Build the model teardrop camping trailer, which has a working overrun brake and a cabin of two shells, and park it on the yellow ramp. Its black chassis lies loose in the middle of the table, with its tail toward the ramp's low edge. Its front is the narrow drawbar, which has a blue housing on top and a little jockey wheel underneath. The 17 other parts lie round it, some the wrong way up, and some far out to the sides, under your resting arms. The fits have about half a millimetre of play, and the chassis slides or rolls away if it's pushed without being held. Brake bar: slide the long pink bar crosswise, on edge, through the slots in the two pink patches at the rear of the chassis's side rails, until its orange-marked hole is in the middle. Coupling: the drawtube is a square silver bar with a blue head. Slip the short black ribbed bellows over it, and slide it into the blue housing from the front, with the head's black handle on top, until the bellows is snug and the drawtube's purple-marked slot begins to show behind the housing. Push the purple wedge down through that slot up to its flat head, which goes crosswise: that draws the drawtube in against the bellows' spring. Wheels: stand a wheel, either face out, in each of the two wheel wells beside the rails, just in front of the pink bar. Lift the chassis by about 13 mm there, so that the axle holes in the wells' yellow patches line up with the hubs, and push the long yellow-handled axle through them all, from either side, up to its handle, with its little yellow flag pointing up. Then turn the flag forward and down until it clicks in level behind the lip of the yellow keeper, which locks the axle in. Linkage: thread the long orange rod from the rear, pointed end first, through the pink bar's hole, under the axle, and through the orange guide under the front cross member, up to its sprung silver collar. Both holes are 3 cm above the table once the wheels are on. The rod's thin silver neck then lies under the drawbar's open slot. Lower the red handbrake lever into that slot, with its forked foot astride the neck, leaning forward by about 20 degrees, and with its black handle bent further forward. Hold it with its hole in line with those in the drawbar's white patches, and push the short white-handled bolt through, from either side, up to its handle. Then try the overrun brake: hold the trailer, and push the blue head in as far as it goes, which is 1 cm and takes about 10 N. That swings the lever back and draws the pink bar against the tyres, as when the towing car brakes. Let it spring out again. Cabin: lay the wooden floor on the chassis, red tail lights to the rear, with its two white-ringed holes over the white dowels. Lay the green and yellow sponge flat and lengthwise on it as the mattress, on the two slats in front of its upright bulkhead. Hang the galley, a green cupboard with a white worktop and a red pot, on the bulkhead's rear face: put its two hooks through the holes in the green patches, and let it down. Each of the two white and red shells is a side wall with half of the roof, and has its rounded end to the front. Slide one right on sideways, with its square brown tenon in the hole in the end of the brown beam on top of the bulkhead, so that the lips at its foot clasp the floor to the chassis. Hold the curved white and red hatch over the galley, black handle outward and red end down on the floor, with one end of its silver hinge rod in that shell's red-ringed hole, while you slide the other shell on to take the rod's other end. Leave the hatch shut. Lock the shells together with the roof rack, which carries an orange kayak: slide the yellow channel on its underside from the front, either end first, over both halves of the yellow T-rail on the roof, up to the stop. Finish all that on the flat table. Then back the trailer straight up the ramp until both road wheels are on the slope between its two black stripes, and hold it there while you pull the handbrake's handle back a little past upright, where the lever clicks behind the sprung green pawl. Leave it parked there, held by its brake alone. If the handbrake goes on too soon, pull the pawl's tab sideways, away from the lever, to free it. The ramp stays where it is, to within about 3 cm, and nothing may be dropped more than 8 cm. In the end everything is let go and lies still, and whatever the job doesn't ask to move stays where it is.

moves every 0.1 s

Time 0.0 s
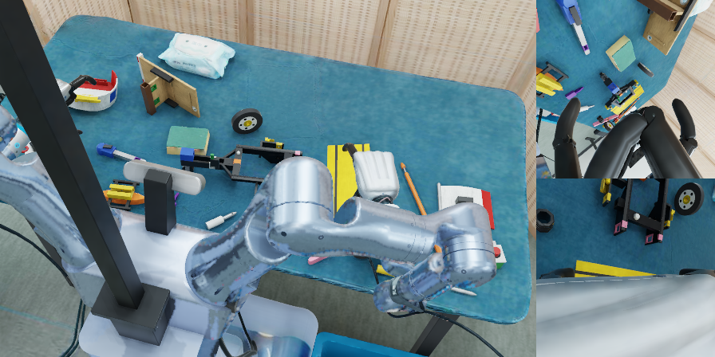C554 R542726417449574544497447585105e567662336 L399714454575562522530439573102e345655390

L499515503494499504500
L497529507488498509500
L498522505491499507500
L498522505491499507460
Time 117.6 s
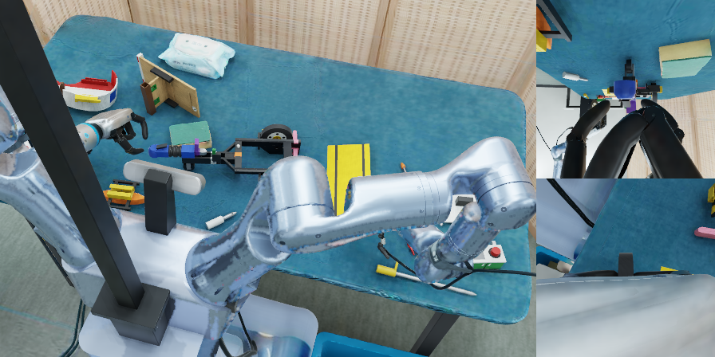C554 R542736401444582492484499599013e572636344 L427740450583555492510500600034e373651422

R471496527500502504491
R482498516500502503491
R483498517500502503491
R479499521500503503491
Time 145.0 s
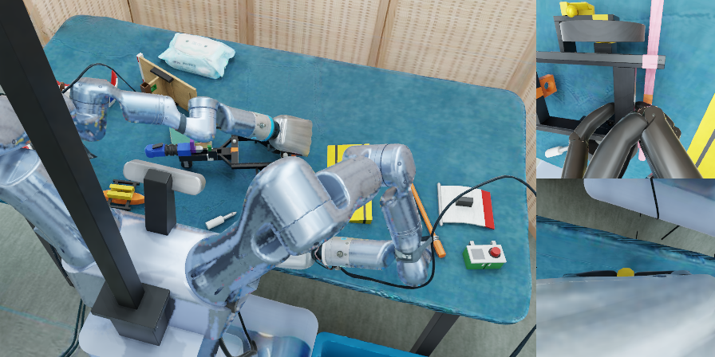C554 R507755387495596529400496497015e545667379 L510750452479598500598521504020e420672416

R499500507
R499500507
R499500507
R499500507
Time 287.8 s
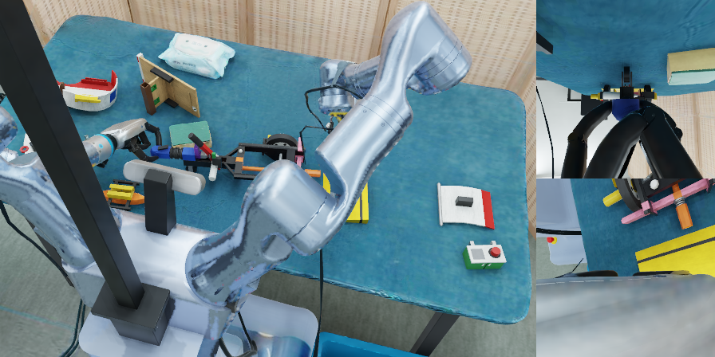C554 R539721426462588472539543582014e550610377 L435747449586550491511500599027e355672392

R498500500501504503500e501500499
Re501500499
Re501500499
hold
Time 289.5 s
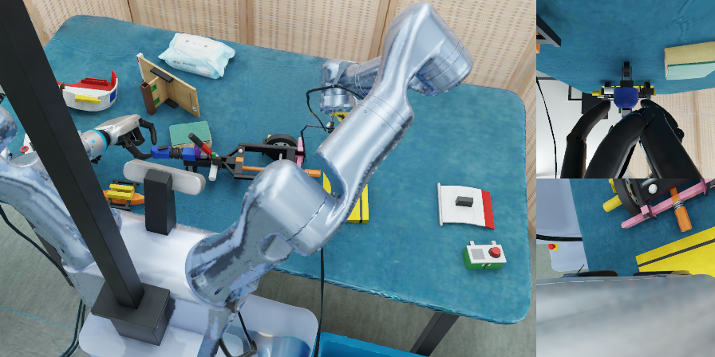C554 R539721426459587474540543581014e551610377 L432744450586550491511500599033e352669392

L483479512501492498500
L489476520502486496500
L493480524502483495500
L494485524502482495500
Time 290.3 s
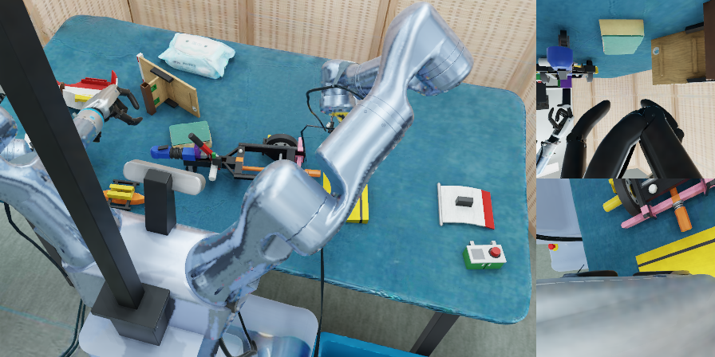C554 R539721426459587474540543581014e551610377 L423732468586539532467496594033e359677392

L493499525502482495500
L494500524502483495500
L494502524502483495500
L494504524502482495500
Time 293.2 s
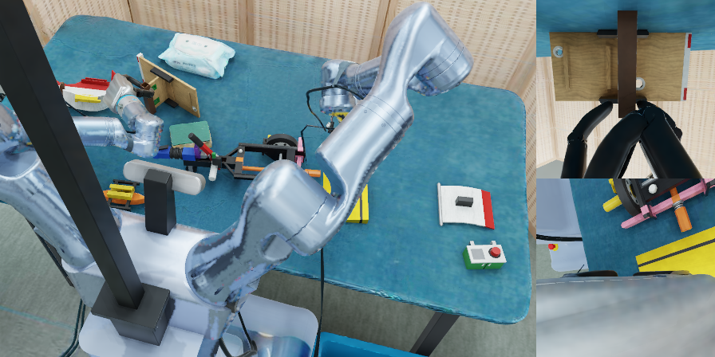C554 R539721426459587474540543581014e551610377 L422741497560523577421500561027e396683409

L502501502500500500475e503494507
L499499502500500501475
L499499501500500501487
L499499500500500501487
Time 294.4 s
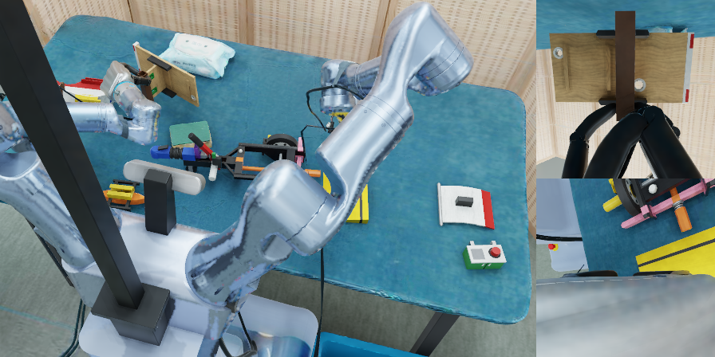C554 R539721426459587474540543581014e551610377 L423732498560523577421501562017e393678414

hold
hold
L508489498502506506490
L517479496504511511490
L522476495506513513490
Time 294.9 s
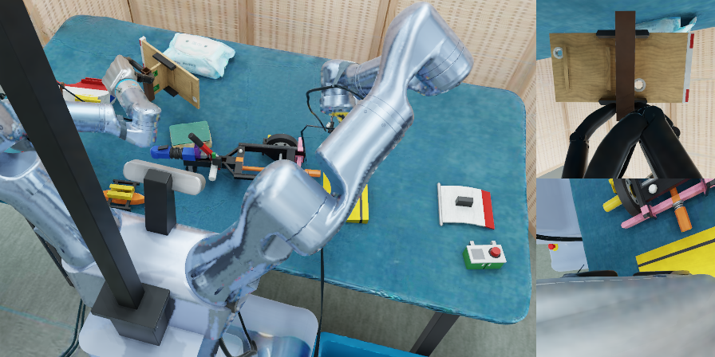C554 R539721426459587474540543581014e551610377 L427727496565528571428491569017e392677415

L523478494506513513490
L523481493506514513490
L524482493506514513490
L524484492506513513490
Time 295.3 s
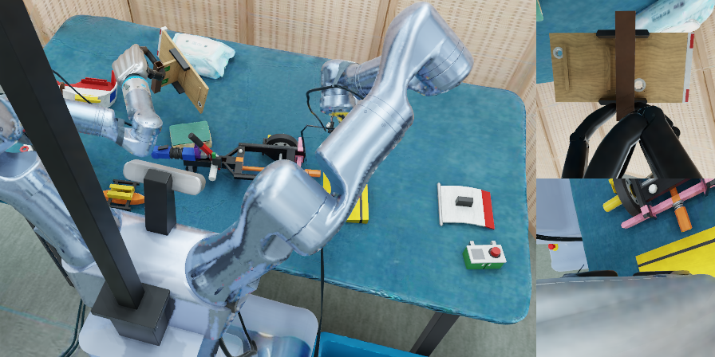C554 R539721426459587474540543581014e551610377 L436720493571536560446473580017e392675417

L526484491506513513490
L526485490505514513490
L526486490505514512490
L525488489506514512490
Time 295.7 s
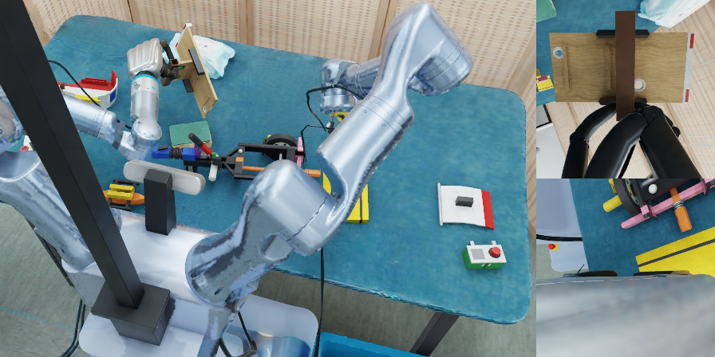C554 R539721426459587474540543581014e551610377 L446714489574546549468459586017e394671419

L526489488506514513490
L527490487506513513490
L527489487506513513490
L527491486505514513490
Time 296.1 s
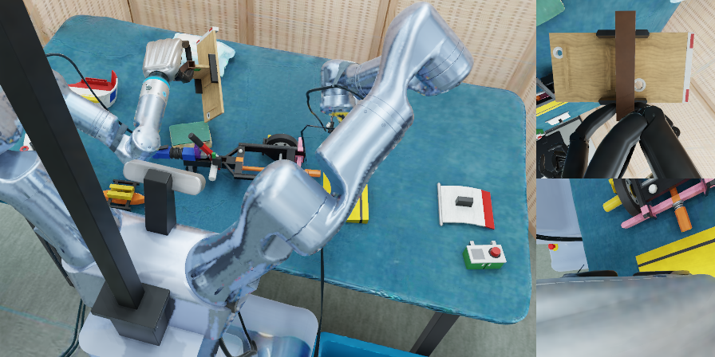C554 R539721426459587474540543581014e551610377 L456711484573557539494449586017e397668422

L527492486506514512490
L527494484506514512490
L527495483505514513490
L527496483505514513490
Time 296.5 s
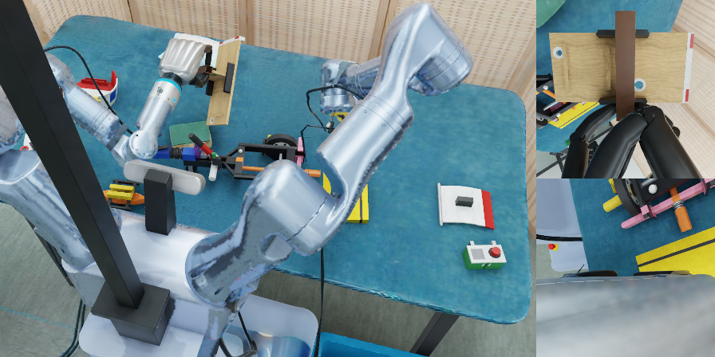C554 R539721426459587474540543581014e551610377 L467709478568568530520444581017e400664424

L527497482505514513490
L526499481505514513490
L526499481506514512490e507493503
L525500481506514512490e507494502
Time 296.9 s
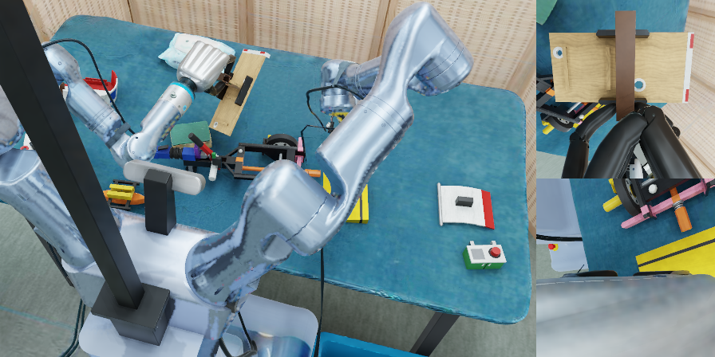C554 R539721426459587474540543581014e551610377 L477709471559578523545445570017e404660426

L525501480505513512490
L524502479505513513490
L523503479505514513490
L522505479505514513490
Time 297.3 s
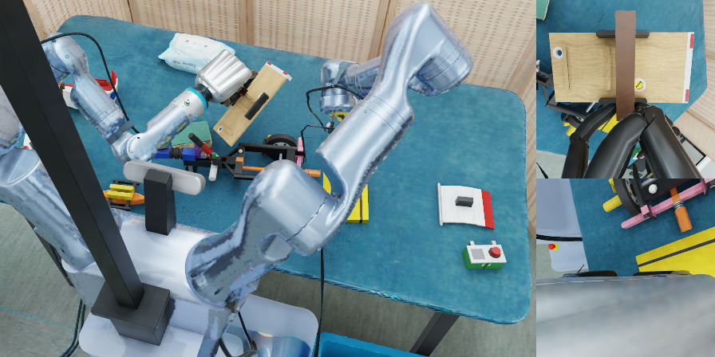C554 R539721426459587474540543581014e551610377 L486710462547586519567451556017e408655427

L521505479505514513490
L521507478505514513490
L520507479505513513490
L519508478505513513490
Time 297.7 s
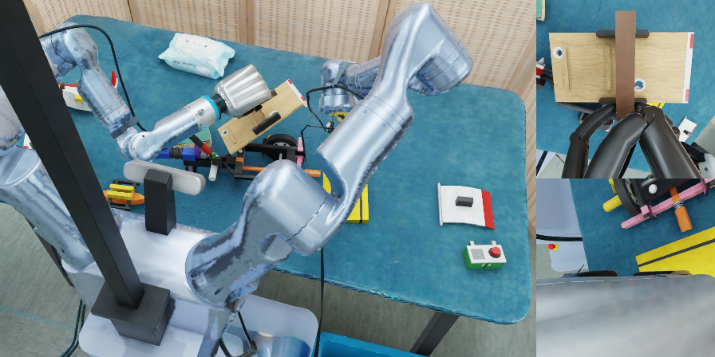C554 R539721426459587474540543581014e551610377 L495713454533593517585463538017e414650427

L518508478505513512490e511490499
L516510478505513512490e511491499
L516511478504513512490
L515511478505513513490
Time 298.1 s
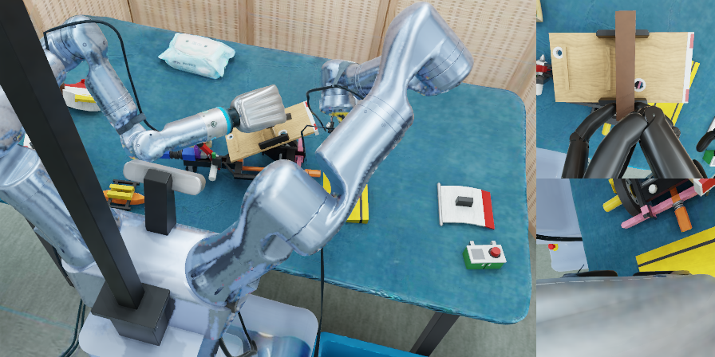C554 R539721426459587474540543581014e551610377 L501718445520596519595477519017e420646427

L514512479505513513490
L509507488503508507490
L507507491503507506490
L507508490504508508490
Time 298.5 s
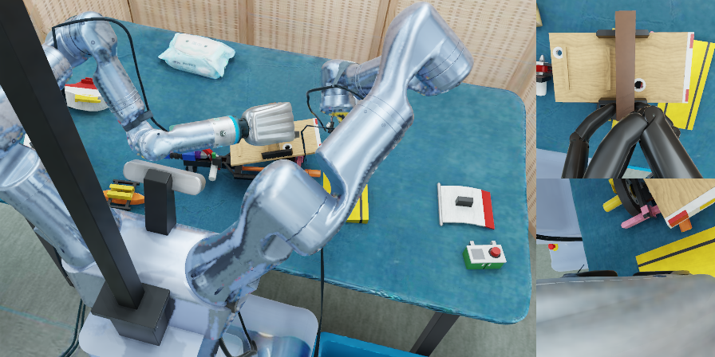C554 R539721426459587474540543581014e551610377 L505721439510597521599489505017e424643426

L508509487503508508490
L504505494502504504490
L503505496502503503490
L503506495502504504490
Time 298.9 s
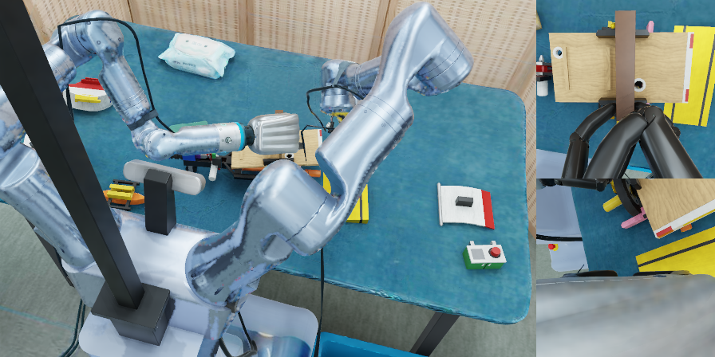C554 R539721426459587474540543581014e551610377 L507724436505597523600495498017e428641424

L504506494502504504490
L503505495502503503490
L503505495501503503490
L502506495501503504490
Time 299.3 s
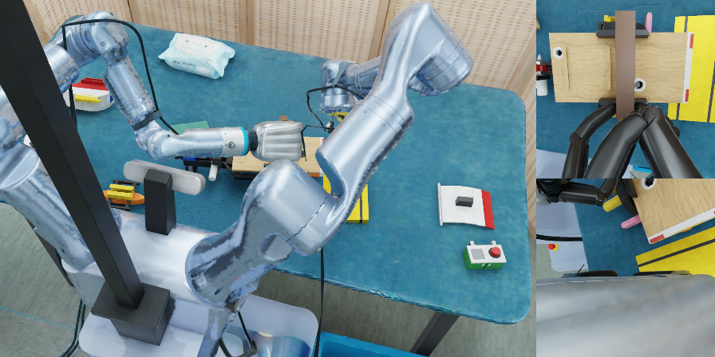C554 R539721426459587474540543581014e551610377 L508726433501597525600500494017e430641424

L502505496502503503490
L502503498e499502500
L501501499
hold
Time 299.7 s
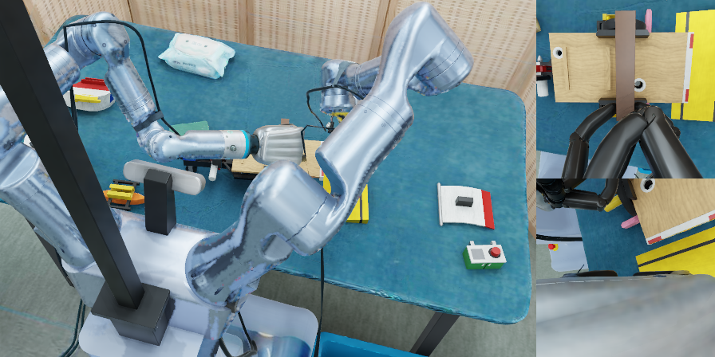C554 R539721426459587474540543581014e551610377 L508727433500597526600502491017e430641423

hold
hold
L500502499
L500505498500501500490
L499507498500502500490
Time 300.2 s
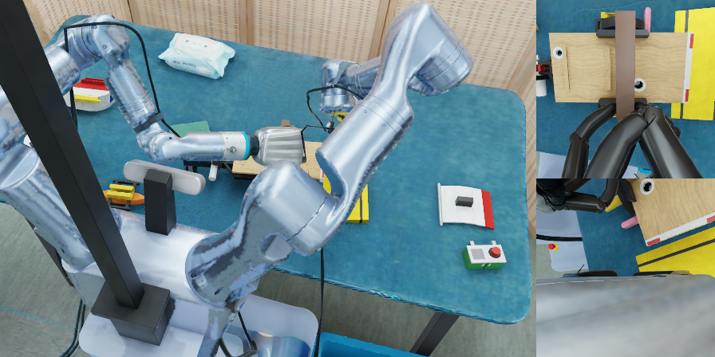C554 R539721426459587474540543581014e551610377 L508728432500597526600502490017e430642423

L498507499
L498508500
L499508500
L499508500
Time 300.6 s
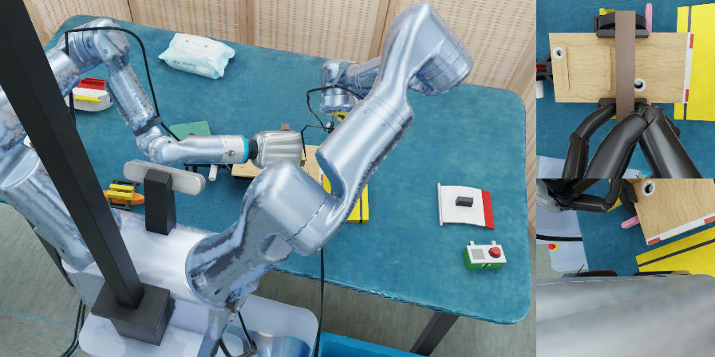C554 R539721426459587474540543581014e551610377 L508731432501597526599502490017e430644423

L500508500
L500500500
L500500500500500500490
hold
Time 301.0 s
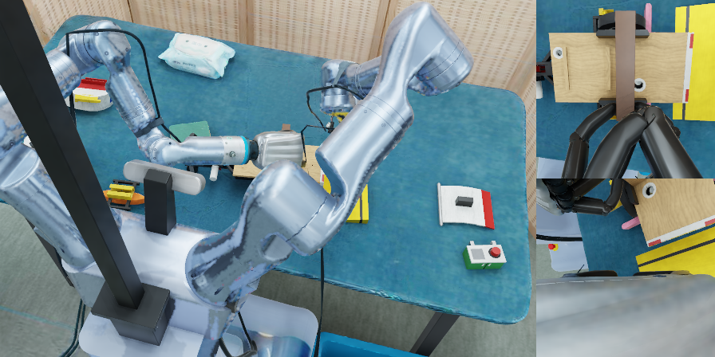C554 R539721426459587474540543581014e551610377 L508731432502596526599501489017e430645423

hold
hold
hold
L499503501
L498506502499499501490
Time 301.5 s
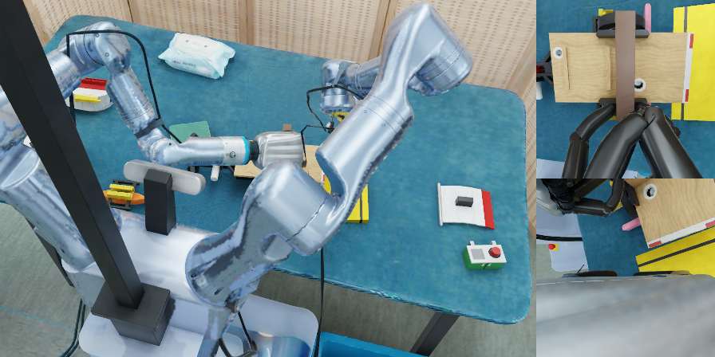C554 R539721426459587474540543581014e551610377 L509731432502596527599501489017e430646423

L497507503499498502490
L498505501
L500500500500500500490
hold
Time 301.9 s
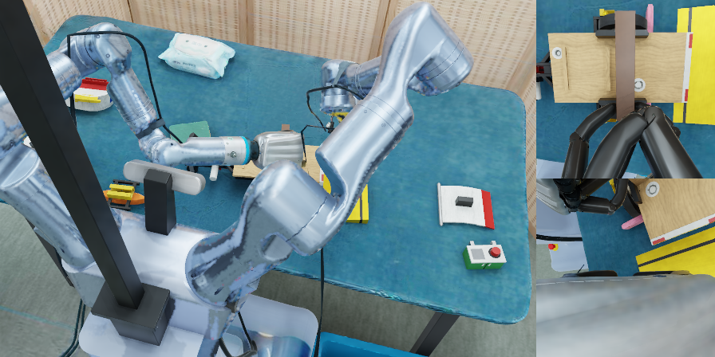C554 R539721426459587474540543581014e551610377 L508732433501597526600502491017e430646423

hold
hold
hold
L500500500500500500518
L500500500500500500518
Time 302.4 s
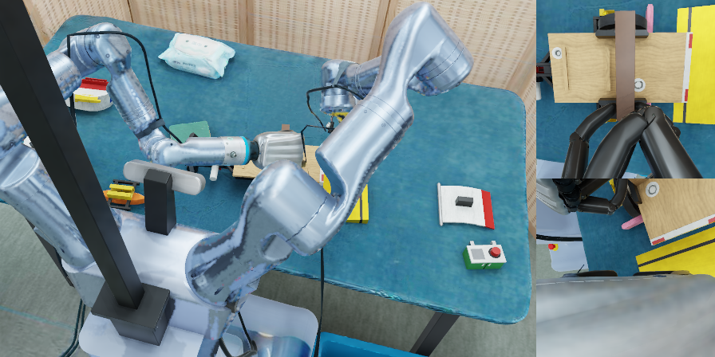C554 R539721426459587474540543581015e551610377 L508732433501596526600502490020e430646423

L500500500500500500513
hold
hold
hold
L500497499
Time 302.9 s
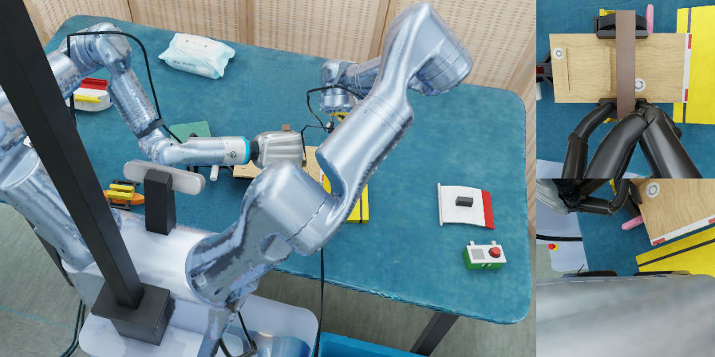C554 R539721426459587474540543581015e551610377 L508732433501597526600502490023e430645423

L500493498
L501487498
L501484497
L501481497
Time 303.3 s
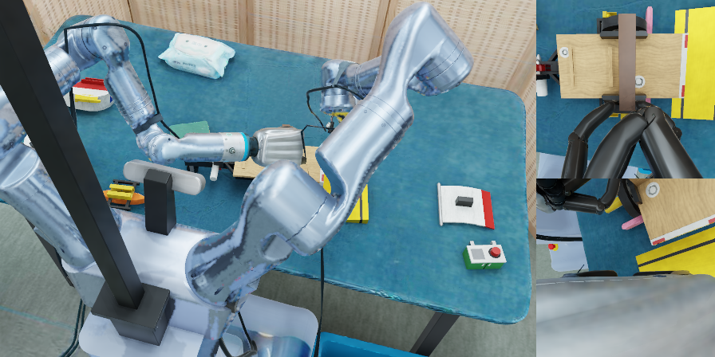C554 R539721426459587474540543581015e551610377 L508727431501597526600502490023e430642423

L501480496
L497483508498495498500
L493487519497490496500
L489491527496487495540
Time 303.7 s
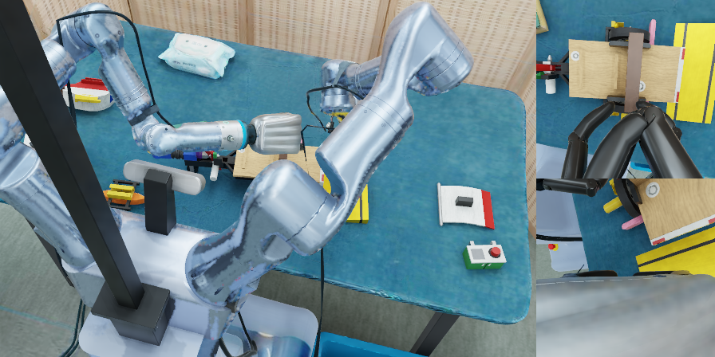C554 R539721426459587474540543581015e551610377 L506721436502597523600498499032e428638425

L489494525495487495540
L488497526496486495540
L488497526496486495529e486510505
L487499526495486495518e484510505
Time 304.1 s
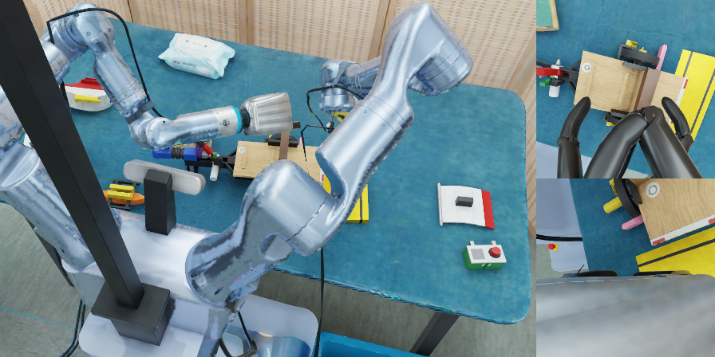C554 R539721426459587474540543581015e551610377 L501720446505598518598492518081e423640426

L487500525495486494507
L485500526496486494500
L484502525496486495500
L483504524495485495500
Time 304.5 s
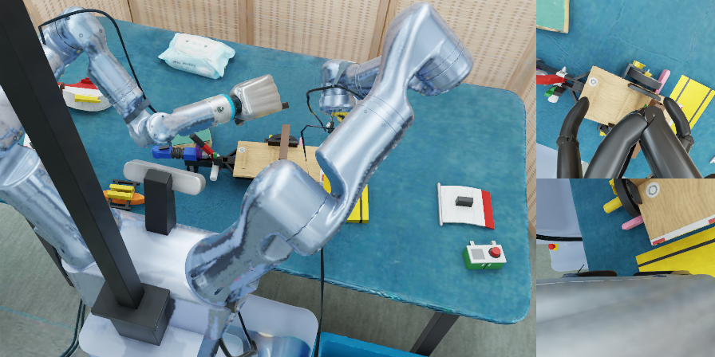C554 R539721426459587474540543581015e551610377 L495720456510599513591486538083e418643428

L482504524494484494500
L479505524494483493500
L478506524495483493500
L476509521494483494500
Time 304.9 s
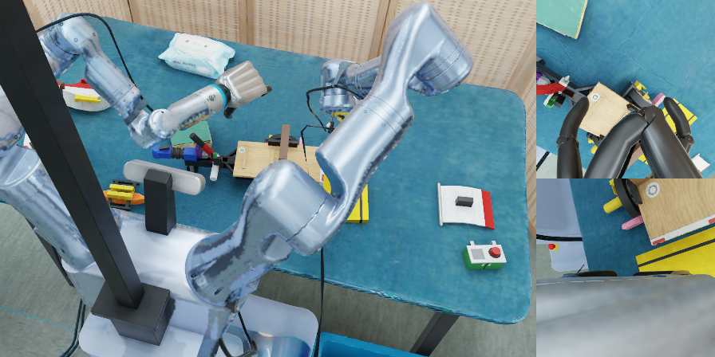C554 R539721426459587474540543581015e551610377 L486722466517598508578482559083e414647428

L476509519494483493500
L475510517494482493500e487517499
L474511515494482494500e488518498
L473513512494482493500
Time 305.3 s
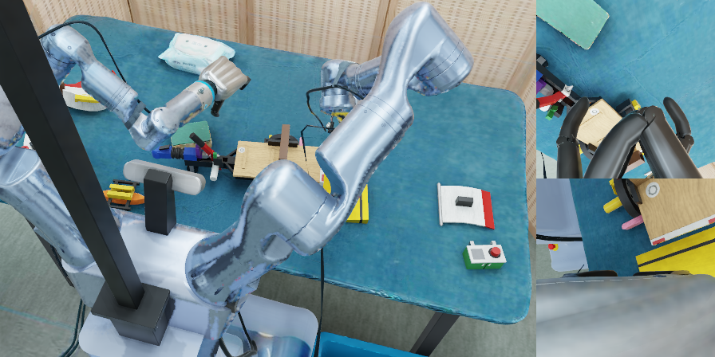C554 R539721426459587474540543581015e551610377 L476726472525597505559481578083e410653427

L473513511494482493500
L472514508494482494500
L472514506494482493500
L471517503494483493500
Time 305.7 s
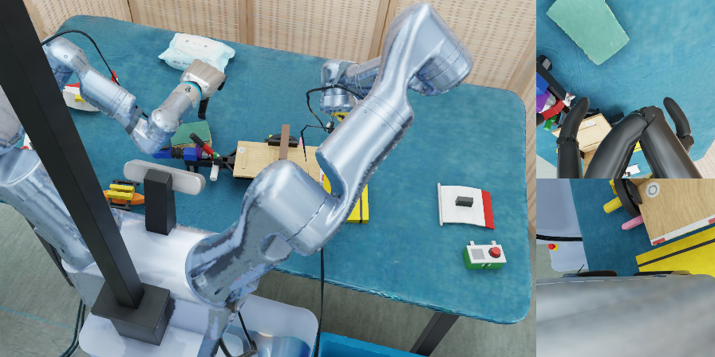C554 R539721426459587474540543581015e551610377 L466731475532595504539483590083e407658426

L470518502494483494500
L471519499494482494500
L471519497494482493500
L471521495494483493500
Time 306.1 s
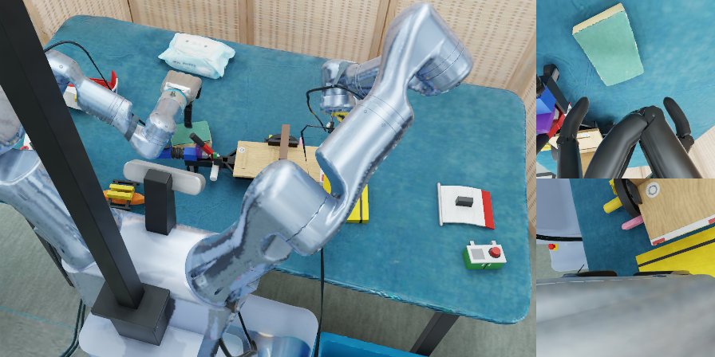C554 R539721426459587474540543581015e551610377 L453739475541591506511489599083e403664424

L471521495494483494500
L483513496496490497500
L486512496497491497500
L486513495497490496500e494512493
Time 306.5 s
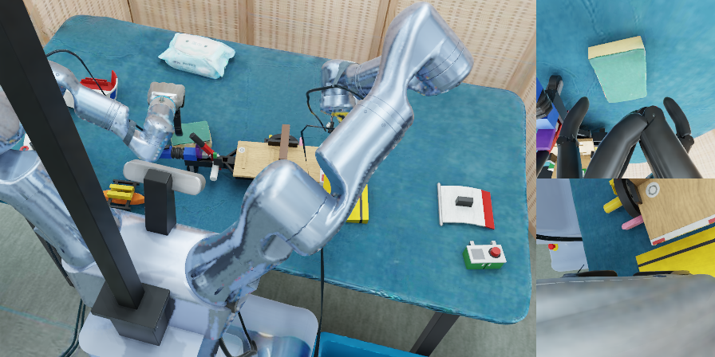C554 R539721426459587474540543581015e551610377 L445745473546589508494494600083e401668422

L484514494496491497500
L491509497498495498500
L493508498498495498500
L495508497498496498500
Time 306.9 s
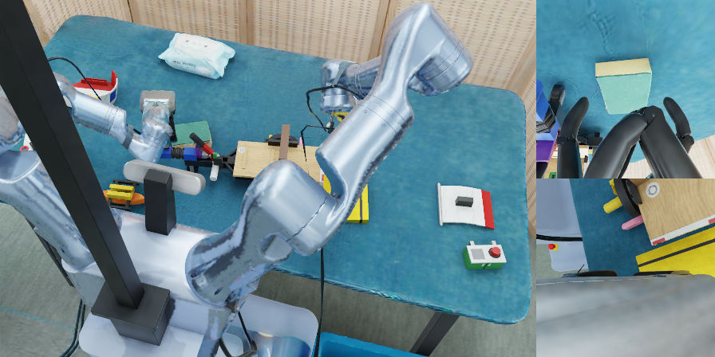C554 R539721426459587474540543581015e551610377 L441749472548588509486498599083e399671420

L494508497498496498500
L495507497499496499500
L496507498499497499500
L496507498499497499500
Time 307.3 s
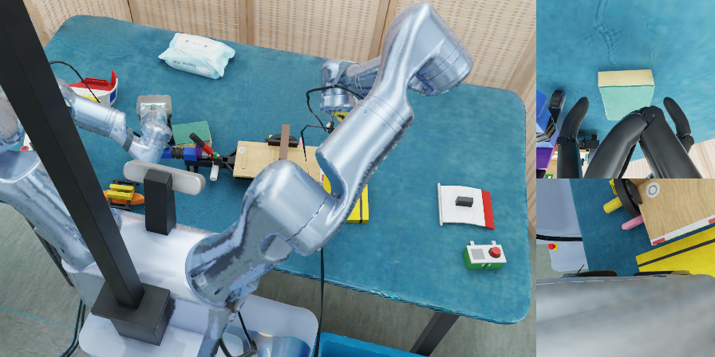C554 R539721426459587474540543581015e551610377 L439751471549587510481499598083e399672419

L495506498499497499500
L497505498499497499500
L499503499
hold
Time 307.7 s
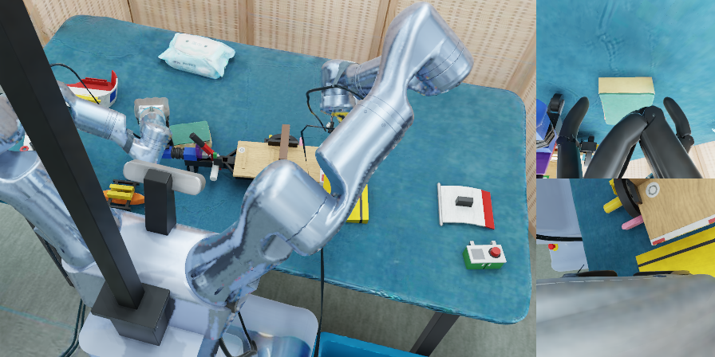C554 R539721426459587474540543581015e551610377 L438753471549587511478500598083e399673419

hold
hold
L505507501499502500500
L510515504500503500500
L510515503500503500500
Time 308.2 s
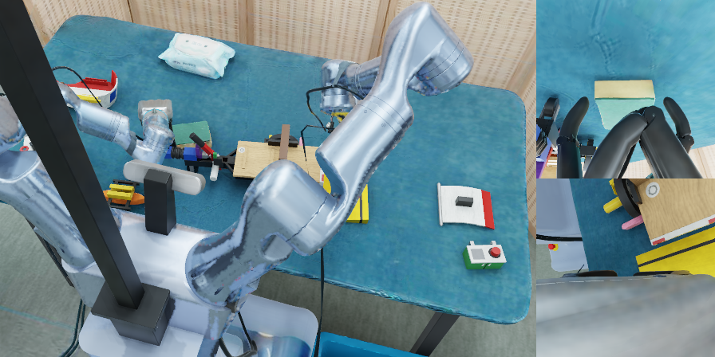C554 R539721426459587474540543581015e551610377 L439756472549586510480500598083e400674418

L508511501
L506508501
L506508501
L504505500500501500489
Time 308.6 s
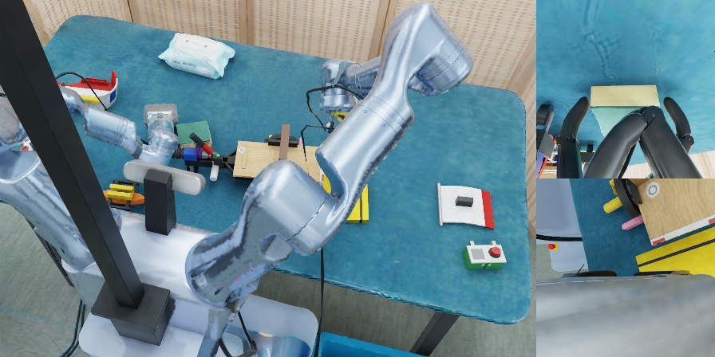C554 R539721426459587474540543581015e551610377 L442760472549586509481501598083e403676417

L502502500500501500489
L501500500500501500472e503495503
L500500500500500500476e503495503
L500499501500500501492
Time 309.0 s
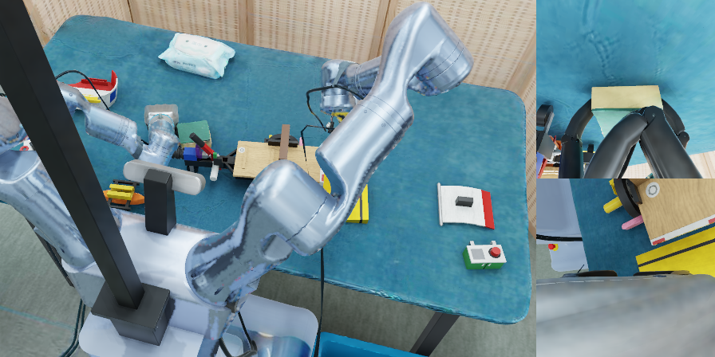C554 R539721426459587474540543581015e551610377 L442760472550586509481501598060e404675417

hold
hold
hold
L500495500
L500489500
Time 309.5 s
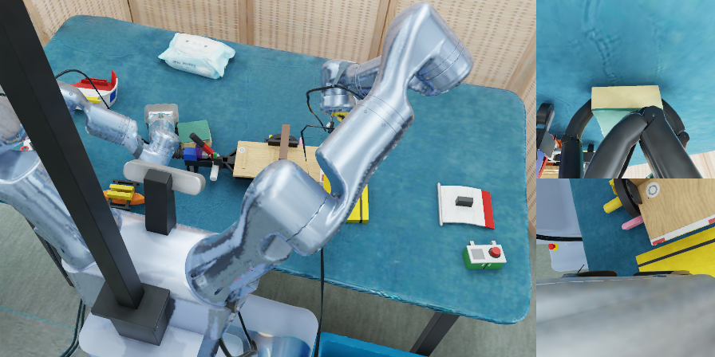C554 R539721426459587474540543581015e551610377 L442759472549587509481501598060e404674418

L500476501
L500468501
L499478502
L499493501
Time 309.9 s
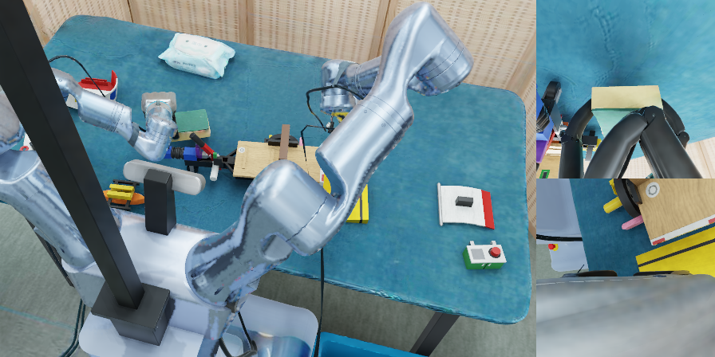C554 R539721426459587474540543581015e551610377 L442750472549587509481500598060e402670421

L500500499
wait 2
L513486502500502499500
L526473504501505499500
L539467504502507498500
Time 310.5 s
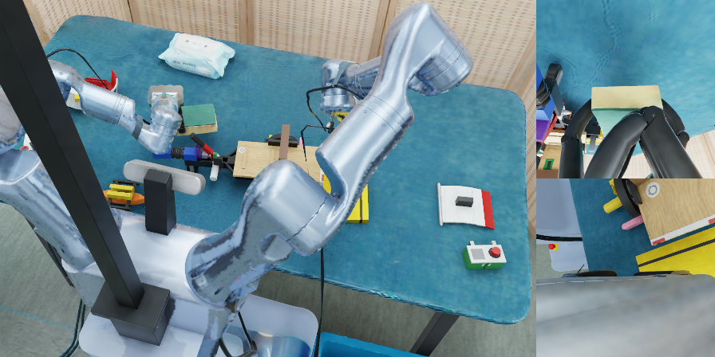C554 R539721426459587474540543581015e551610377 L449744473550586507486500599060e404667422

L543470501501507499500
L541477495501507499500
L535482491501506498500
L521491491500504499500
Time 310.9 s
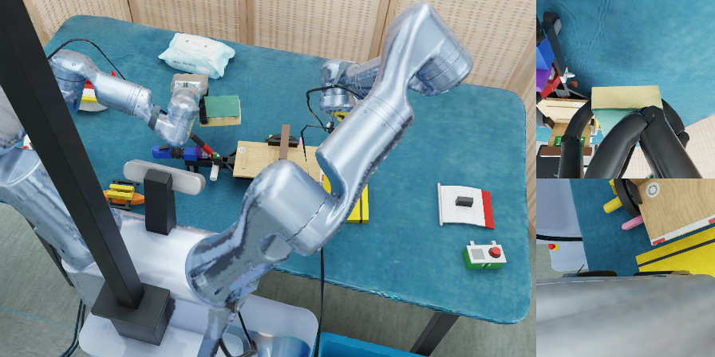C554 R539721426459587474540543581015e551610377 L463735472552585504495499600060e412663424

L518494488500504499500
L518495485500504500500
L521495480500504499500
L519496479500504499500
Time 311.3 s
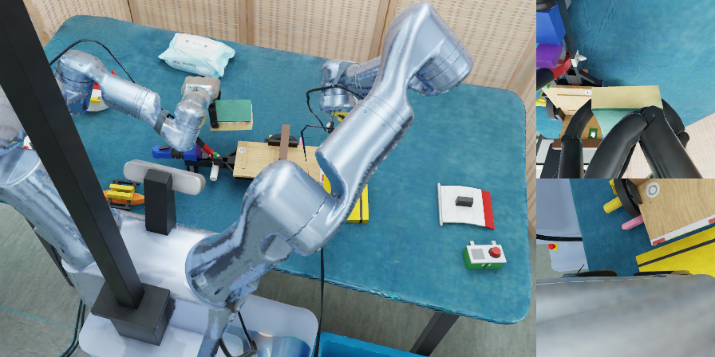C554 R539721426459587474540543581015e551610377 L470733465553585501500499600060e416663423

L517498477501504499500
L516498477501504499500
L514501476500504500500
L513501476500504500500
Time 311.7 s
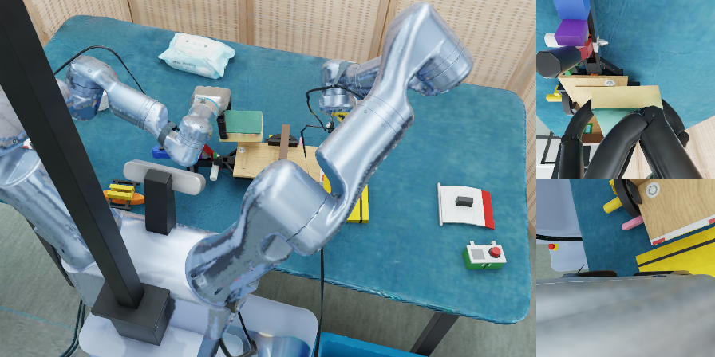C554 R539721426459587474540543581015e551610377 L476732456554584499505498600060e420664421

L508501485
L506502487
L506503486501501500500
L508504484501503500500
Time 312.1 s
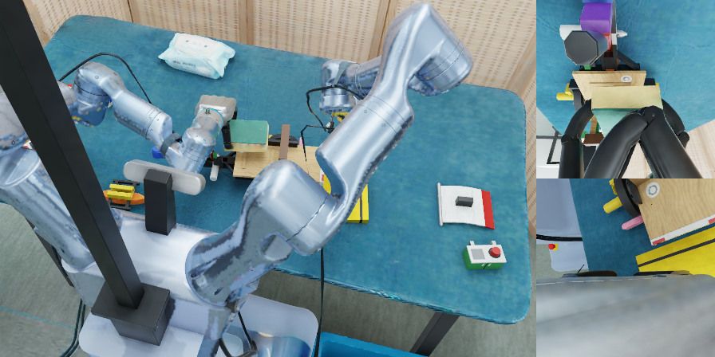C554 R539721426459587474540543581015e551610377 L479733451554584498508498600060e423666419

L504502492e507495499
L503502493e507494500
L503503493
L503504493
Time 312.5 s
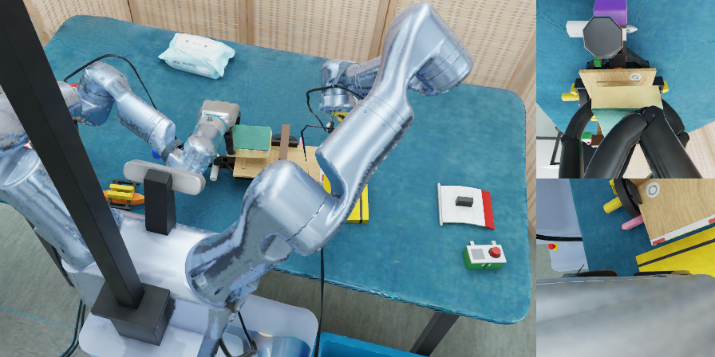C554 R539721426459587474540543581015e551610377 L481734447554584498509497600060e426665418

L503504493500501500500
L503503494
L503503494e507495499
L502503495500501500500e507493500
